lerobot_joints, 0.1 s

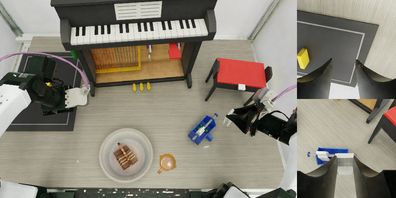R joints -39 73 58 -66 -69 -81, 260 -328 198, 63 69 -35, 74 -67 0, 28. L joints -8 92 72 -58 7 76, 323 275 115, 19 -15 -97, -98 -12 -18, 40. Camera 12 -44 826, 43 -2 -90, 0 -100 2
{"right_j1.pos": -39.4, "right_j2.pos": 73.0, "right_j3.pos": 57.7, "right_j4.pos": -66.0, "right_j5.pos": -69.1, "right_j6.pos": -81.2, "right_grip.pos": 32, "left_j1.pos": -7.6, "left_j2.pos": 91.5, "left_j3.pos": 71.7, "left_j4.pos": -57.5, "left_j5.pos": 7.4, "left_j6.pos": 75.9, "left_grip.pos": 46}

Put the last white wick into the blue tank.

{"right_j1.pos": -39.6, "right_j2.pos": 74.3, "right_j3.pos": 54.2, "right_j4.pos": -57.8, "right_j5.pos": -78.8, "right_j6.pos": -81.6, "right_grip.pos": 0, "left_j1.pos": -4.2, "left_j2.pos": 96.5, "left_j3.pos": 78.3, "left_j4.pos": -63.9, "left_j5.pos": 2.2, "left_j6.pos": 83.5, "left_grip.pos": 46}
